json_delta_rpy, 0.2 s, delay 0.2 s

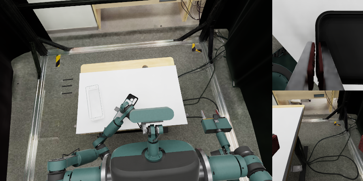R 315 -420 171, 92 0 -39, -1 -100 -3, 86. L 368 151 109, 11 15 -98, 81 -59 0, 2. Camera 32 56 1288, 39 -1 -92, -8 -100 -2

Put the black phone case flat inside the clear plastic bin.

{"left": {"position": {"x": 10.4, "y": 12.9, "z": -0.1}, "rotation": {"roll": 0.0, "pitch": 0.1, "yaw": 3.3}, "grip": 0.00}}
